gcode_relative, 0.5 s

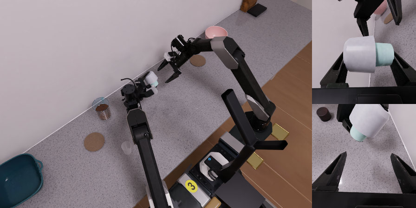R 479 -119 143, 20 80 -57, 97 -24 -1, 85. L 496 -48 147, 25 -97 0, -60 -15 -78, 73. Camera -50 417 1024, 40 -37 -84, -67 -74 0

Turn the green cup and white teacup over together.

T1 G91 G1 X0.2 Y0.0 Z0.5 A0.1 B-0.2 C0.0 S85.8
T2 G91 G1 X-0.4 Y-0.5 Z-0.9 A-6.4 B24.2 C-1.3 S69.1
